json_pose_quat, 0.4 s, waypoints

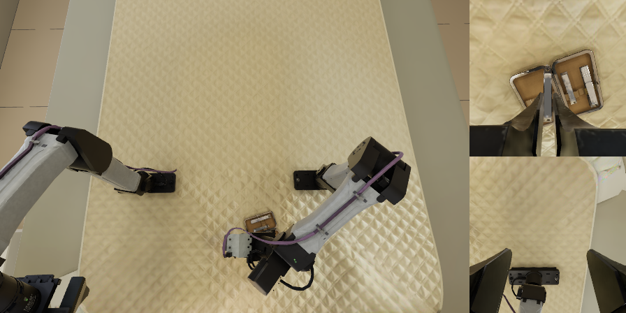R 273 -356 320, 47 -2 -88, 1 -100 2, 87. L 196 68 64, -9 -43 -90, -100 6 7, 10. Camera 131 -2 852, -26 0 -97, 2 100 0
{"right": {"position": [0.273, -0.356, 0.320], "rotation": [0.011, 0.970, 0.007, 0.244], "gripper": 0.087}, "left": {"position": [0.196, 0.068, 0.064], "rotation": [0.188, 0.675, -0.702, 0.129], "gripper": 0.010}}

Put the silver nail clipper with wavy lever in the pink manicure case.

{"right": {"position": [0.273, -0.356, 0.321]}, "left": {"position": [0.163, 0.080, 0.072], "rotation": [0.153, 0.760, -0.602, 0.192], "gripper": 0.000}}
